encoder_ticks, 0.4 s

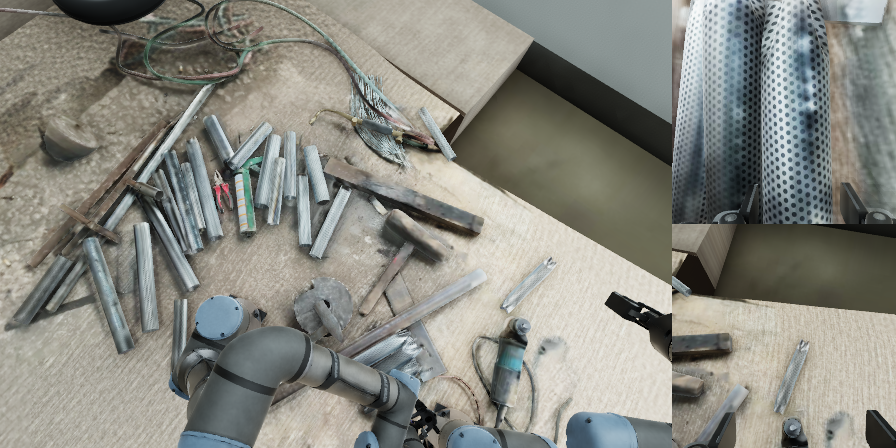R joints -72 -58 -93 -89 81 16, 373 -421 545, 52 1 -86, -1 -100 -1, 87. L joints -175 -117 -103 -72 114 -62, 16 -139 32, 38 37 -85, -37 -78 -50, 59. Camera 52 37 1258, 29 14 -95, 45 -90 0
1232,1391,987,1033,2971,2232,87,53,712,881,1230,3345,1341,59

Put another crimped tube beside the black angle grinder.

1232,1391,987,1033,2971,2232,87,56,716,872,1243,3345,1344,19
